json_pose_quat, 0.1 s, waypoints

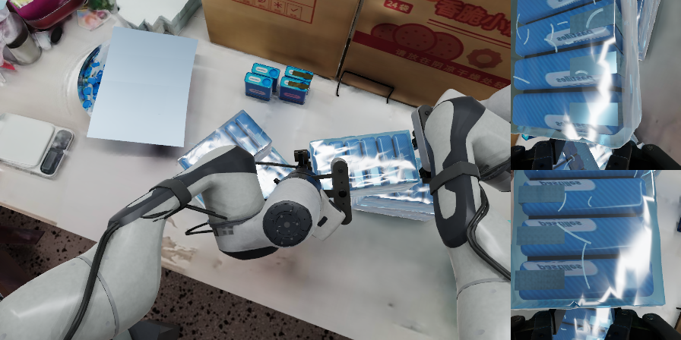R 555 -338 308, -4 27 -96, 95 32 5, 53. L 474 -115 307, 46 -11 -88, -86 -30 -42, 53. Camera 199 -55 1237, 27 6 -96, 21 -98 0
{"right": {"position": [0.555, -0.338, 0.308], "rotation": [0.097, -0.576, -0.806, -0.098], "gripper": 0.053}, "left": {"position": [0.474, -0.115, 0.307], "rotation": [0.099, -0.773, 0.585, -0.225], "gripper": 0.053}}

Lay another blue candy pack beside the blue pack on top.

{"right": {"position": [0.536, -0.282, 0.315], "rotation": [0.128, -0.542, -0.826, -0.088]}, "left": {"position": [0.455, -0.126, 0.336], "rotation": [0.078, -0.784, 0.555, -0.265]}}
